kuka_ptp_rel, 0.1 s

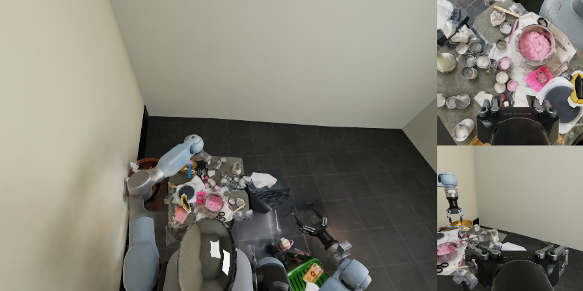R joints -93 70 102 117 28 -29 -74, 304 -454 302, 90 35 -25, 37 -93 4, 103. L joints -25 -72 58 -55 -5 -3 86, 586 63 127, -11 -15 -98, -78 63 -1, 54. Camera -55 -10 1253, 62 -1 -78, 2 -100 3

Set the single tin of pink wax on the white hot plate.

L: PTP_REL {A1 0.22, A2 1.68, A3 1.67, A4 -3.25, A5 -3.94, A6 10.73, A7 -4.49}
L: GRIP(52.7)
